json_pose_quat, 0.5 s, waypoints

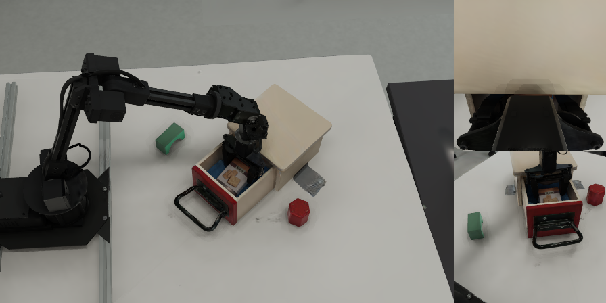R 345 39 73, -7 -8 -99, 67 -74 1, 55. Camera 274 -539 1043, 4 53 -84, 100 -7 0
{"arm": {"position": [0.345, 0.039, 0.073], "rotation": [0.025, 0.932, 0.358, -0.046], "gripper": 0.055}}

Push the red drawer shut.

{"arm": {"position": [0.330, 0.028, 0.126], "rotation": [-0.011, 0.930, 0.368, 0.015], "gripper": 0.056}}
